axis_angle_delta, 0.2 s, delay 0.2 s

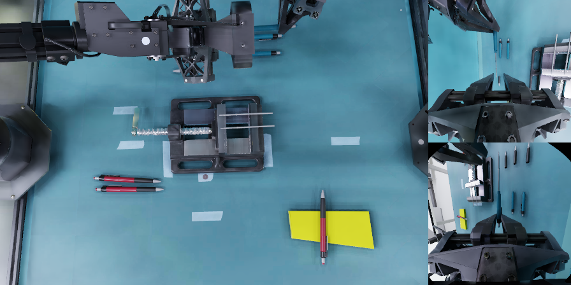R 220 -112 124, -47 33 -82, 87 1 -50, 8. L 186 21 149, 45 -37 -81, -88 -2 -48, 23. Camera -156 1 782, 22 3 -98, -1 -100 -4

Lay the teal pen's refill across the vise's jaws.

right position: 0.0 0.0 0.0; rotation: -0.09 -0.21 -0.97 0.1; gripper: 0.0
left position: 1.1 0.4 -0.6; rotation: 0.40 -0.82 0.41 1.1; gripper: 2.4
